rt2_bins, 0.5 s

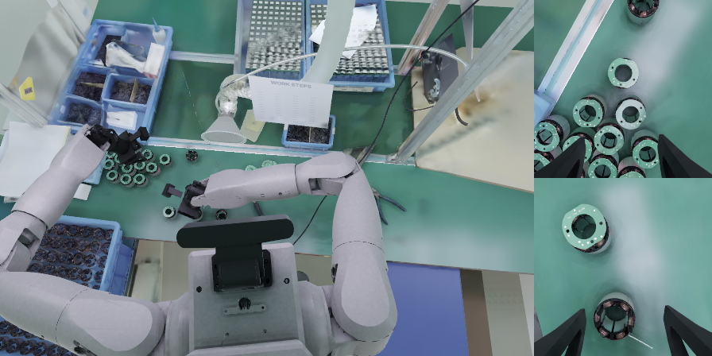R 411 225 89, 11 36 -93, 92 -39 -4, 62. L 605 386 157, 12 -34 -93, -94 -34 0, 55. Camera 39 -44 1306, 35 -2 -94, -9 -100 -1

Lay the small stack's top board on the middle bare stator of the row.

0 138 85 127 127 128 126 78 128 128 128 128 128 128 96
